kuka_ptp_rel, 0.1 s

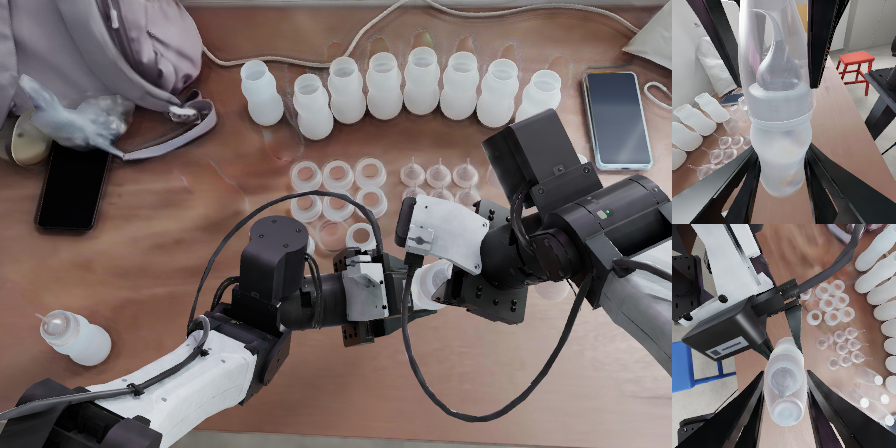R joints 28 79 69 -59 -24 -48, 237 -26 194, 10 51 -85, 99 -17 2, 43. L joints -20 80 22 28 51 38, 246 0 125, 24 -91 -32, -96 -18 -22, 45. Camera 3 9 839, 41 12 -91, 7 -99 -10

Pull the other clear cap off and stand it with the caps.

R: PTP_REL {A1 -2.30, A2 0.07, A3 1.55, A4 -2.80, A5 0.00, A6 0.45}
R: GRIP(0.0)
L: PTP_REL {A1 -0.39, A2 -0.27, A3 0.25, A4 -0.14, A5 0.43, A6 -0.20}
L: GRIP(0.0)
